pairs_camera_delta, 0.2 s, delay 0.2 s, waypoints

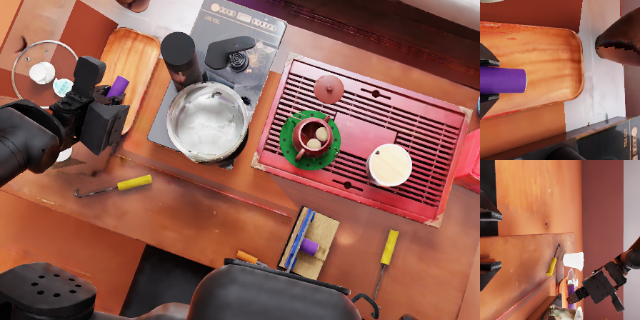R 70 271 1128, -89 -35 29, 40 -90 15, 42. L -283 -144 1233, 27 -40 88, 89 45 -7, 29. Camera 1252, 0 -16 -99

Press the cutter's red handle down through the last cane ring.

R: position x=-1 y=+1 z=+0 rotation rx=+0.0 ry=+0.3 rz=+0.0 grip=-1 | L: position x=-7 y=-4 z=+19 rotation rx=-0.1 ry=-0.5 rz=-0.7 grip=-29
